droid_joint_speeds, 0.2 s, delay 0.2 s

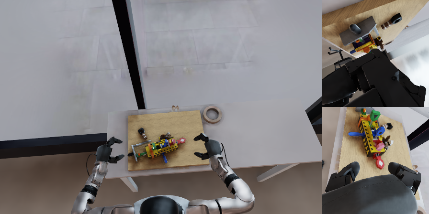R joints -20 -79 48 -6 32 -8 -29, 308 -181 149, 30 75 -60, 90 -1 43, 55, tips -14 42 129, -15 107 126, -47 34 57. L joints -7 71 -27 -4 -24 -7 20, 309 188 151, 27 -88 -39, 90 10 42, 54, tips 29 45 122, 32 108 127, 51 33 44. Camera -41 -21 1173, 49 0 -87, -3 -100 -2

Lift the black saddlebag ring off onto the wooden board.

[0.00, 0.00, 0.00, 0.00, 0.00, 0.00, 0.00, 0.36, 0.000, 0.000, 0.000, 0.000, 0.000, 0.000, 0.000, 0.000, 0.000, 0.00, 0.00, 0.01, 0.00, 0.00, 0.00, 0.00, 0.36, 0.000, 0.000, 0.000, 0.000, 0.000, 0.000, 0.000, 0.000, 0.000]
